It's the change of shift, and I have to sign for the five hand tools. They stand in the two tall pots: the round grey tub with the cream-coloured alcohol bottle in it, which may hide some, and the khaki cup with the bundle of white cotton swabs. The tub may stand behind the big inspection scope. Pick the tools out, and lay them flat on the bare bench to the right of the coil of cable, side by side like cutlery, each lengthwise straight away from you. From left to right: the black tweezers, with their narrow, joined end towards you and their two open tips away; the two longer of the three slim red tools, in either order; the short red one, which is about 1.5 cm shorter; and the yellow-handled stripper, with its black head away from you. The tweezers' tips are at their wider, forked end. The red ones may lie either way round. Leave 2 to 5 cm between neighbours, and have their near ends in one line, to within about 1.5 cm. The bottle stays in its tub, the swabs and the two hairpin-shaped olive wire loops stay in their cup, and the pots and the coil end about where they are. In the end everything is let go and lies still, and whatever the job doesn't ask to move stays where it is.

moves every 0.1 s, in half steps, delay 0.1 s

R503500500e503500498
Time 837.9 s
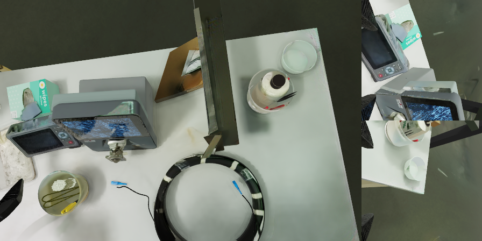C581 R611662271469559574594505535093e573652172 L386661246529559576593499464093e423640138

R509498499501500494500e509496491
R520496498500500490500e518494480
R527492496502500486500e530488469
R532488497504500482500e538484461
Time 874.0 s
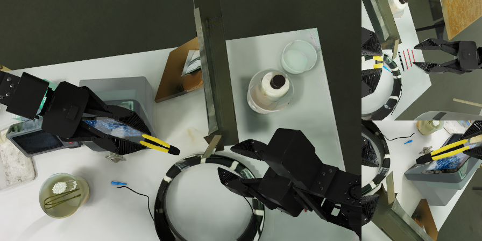C581 R509638251441576526553513584042e624575210 L476624258579554471465500406019e374570210

R393456515529474521500
R416468510522478517500
R441480507515484511500
R471490504508492504500
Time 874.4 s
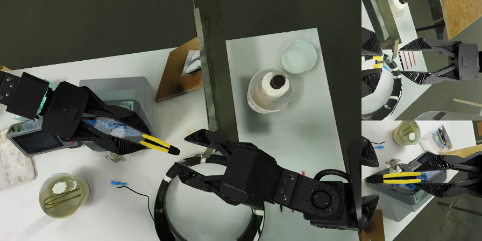C581 R489629254427562528537502593042e619576220 L476624258579554471465500406019e374570210

R492500499
hold
hold
hold
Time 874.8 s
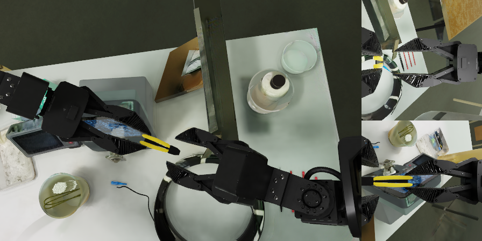C581 R487628254425560528535500594042e617576223 L476624258579554471465500406019e374570210

R487512506
R474524511
R473526507
R481522504
R486516505
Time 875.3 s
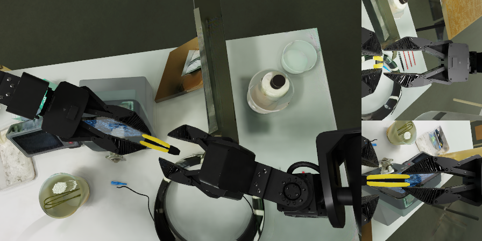C581 R482632256425560528535500594042e613578227 L476624258579554471465500406019e374570210

R488514504
R491508501500500500460
R497504500500500500460
R500502500500500500468
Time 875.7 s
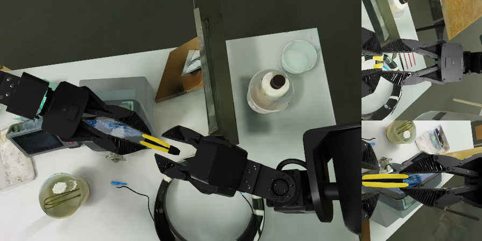C581 R480634257425560528535500594026e611579229 L476624258579554471465500406019e374570210

R500502500500500500483
R500502500500500500483
R500502500500500500482
L500500500500500500518
L500500500500500500518
L500500500500500500515
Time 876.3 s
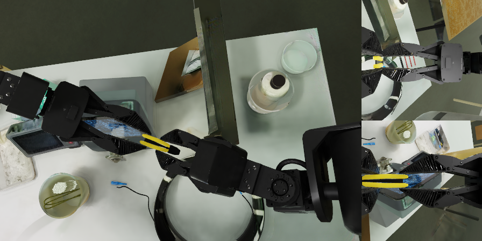C581 R480634257425560528535500594019e611579229 L476624258579554471465500406024e374570210

L500500500500500500506
hold
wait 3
L477486509
L453470516
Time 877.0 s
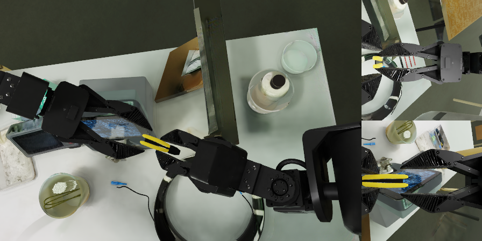C581 R480634257425560528535500594019e612579229 L476624258579554470465499406034e373570209

R524498493500496497490 L432456529503498500523
R550496487502492496490 L420452529501498502523
R573484495511474487490 L419452531502496499540
R586476500518454477490 L422454528502496499530
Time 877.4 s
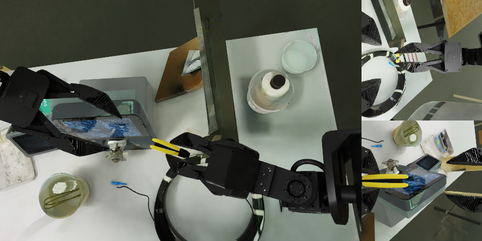C581 R487634254425563522527498596019e616577223 L462615261578554469464499407056e372570205

R601472512523450474490 L437466522502496499532
R613480508522450475490 L454474518503496500520
R623498497520454476490 L474488508501498502511
R627516489519456475490 L492494506
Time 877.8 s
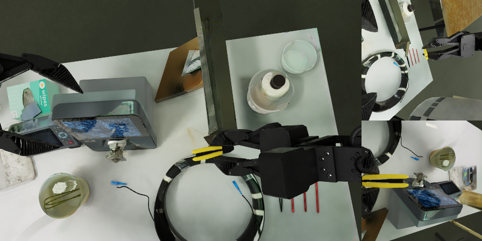C581 R509631254433574505486482597019e624573210 L451609265578555470465500406090e371571202

R624536478514456475490
R620548479514458478490
R615562472512460479490
R610568469512462479490
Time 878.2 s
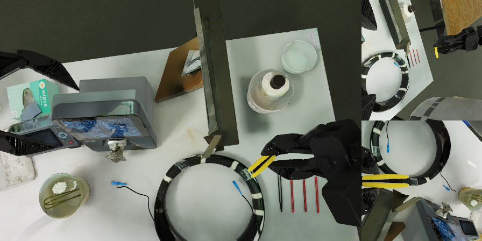C581 R534638249448585494450475583019e630577194 L450609265578555470465500406093e371571202

R605576465512462479490
R601580466511464480490
R597586463509464481490
R594588463511464480490
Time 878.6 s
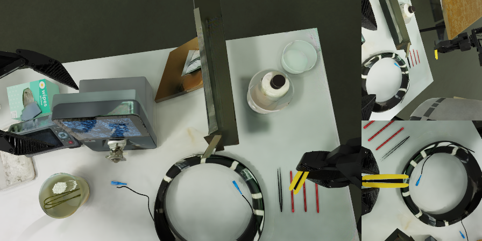C581 R555654243464593491424477561019e631580184 L450609265578555471465500406093e371571202

R587592460511466480490
R583592461509466481490
R582594459509466481490
R580596461510466483490
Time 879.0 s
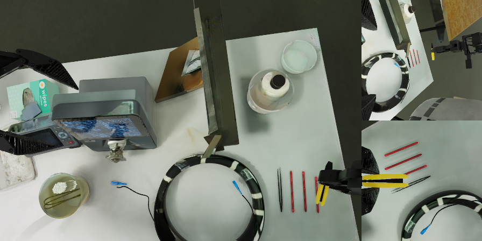C581 R574673236481598492408485535019e632582180 L450609265578555471465500406093e371571202

R574600460510466483490
R573600461509468481490
R562594463507470485490
R551588469506474488490
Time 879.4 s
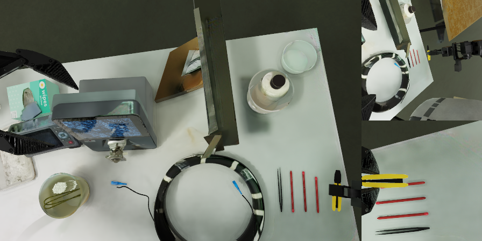C581 R590693229495600499401496509019e632583178 L450609265578555471465500406093e371571202

R527572479503486493490
R505558487
R500540493
R500528493
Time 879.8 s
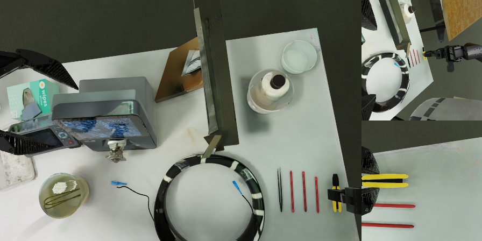C581 R595707227500600501400500500019e631584181 L450609265578555471465500406093e371571202

R499514496
R500504497
hold
hold
